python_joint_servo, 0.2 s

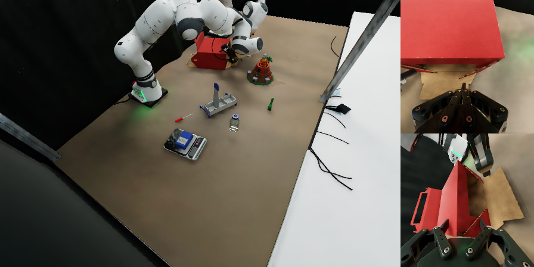R joints 16 54 39 -93 23 112 -56, 245 31 91, -80 27 -54, 59 13 -80, 86. L joints 6 24 -45 -139 -9 142 130, 271 187 51, -41 -14 -90, -33 94 0, 0. Camera 811 -1087 771, -37 48 -80, 84 54 -6
right.servo_j([0.285, 0.949, 0.674, -1.624, 0.406, 1.954, -0.973])
right.gripper.move(0.086)
left.servo_j([0.098, 0.412, -0.786, -2.433, -0.152, 2.487, 2.263])
left.gripper.move(0.000)

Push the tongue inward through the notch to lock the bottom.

right.servo_j([0.292, 0.948, 0.664, -1.631, 0.394, 1.969, -0.975])
left.servo_j([0.079, 0.450, -0.733, -2.349, -0.097, 2.436, 2.252])
